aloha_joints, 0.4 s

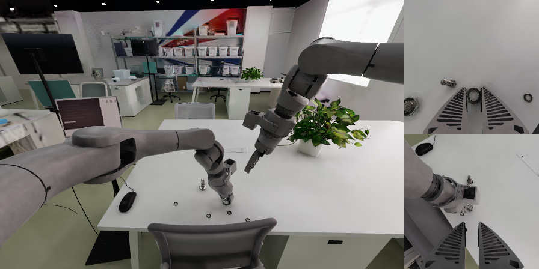R joints 60 -52 -98 -102 92 -78 12, 536 -152 240, 18 23 -96, 78 -62 0, 28. L joints -29 13 96 -70 -103 55 21, 581 -85 18, 25 -26 -93, -71 -70 0, 31. Base. Camera 42 25 630, 89 0 -45, 0 -100 0
[-0.513, 0.235, 1.677, -1.215, -1.802, 0.960, 0.366, 0.26, 1.042, -0.914, -1.713, -1.776, 1.606, -1.357, 0.202, 0.23, 0.000, 0.000, 0.000]

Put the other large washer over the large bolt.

[-0.512, 0.241, 1.676, -1.228, -1.804, 0.960, 0.376, 0.24, 1.042, -0.914, -1.713, -1.776, 1.606, -1.357, 0.202, 0.24, 0.000, 0.000, 0.000]
